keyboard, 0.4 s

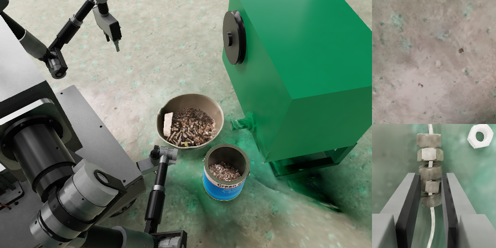R -144 1269 624, -10 97 23, 92 1 38, 12. L -348 962 1128, 1 100 1, 62 0 -79, 82. Camera 1294, 0 82 57, 100 0 0

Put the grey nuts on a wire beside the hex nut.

R> d1 r1 w1 q1 z19
